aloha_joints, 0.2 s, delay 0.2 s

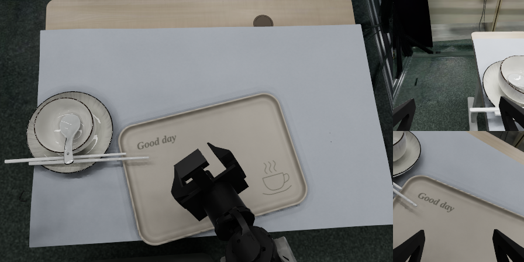R joints 19 -24 11 124 2 -46 16, 459 -154 132, 71 32 -62, 52 -84 17, 72. L joints -31 4 4 -125 4 25 1, 444 254 147, 93 -1 -36, -1 -100 -1, 89. Camera 392 -118 701, 21 -7 -98, -6 -100 6
[-0.545, 0.069, 0.062, -2.188, 0.072, 0.440, 0.023, 0.99, 0.332, -0.414, 0.184, 2.171, 0.035, -0.807, 0.286, 0.80]

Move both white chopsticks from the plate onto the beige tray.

[-0.545, 0.069, 0.062, -2.188, 0.072, 0.440, 0.023, 0.99, 0.092, -0.582, 0.390, 2.097, 0.076, -0.928, 0.497, 0.67]
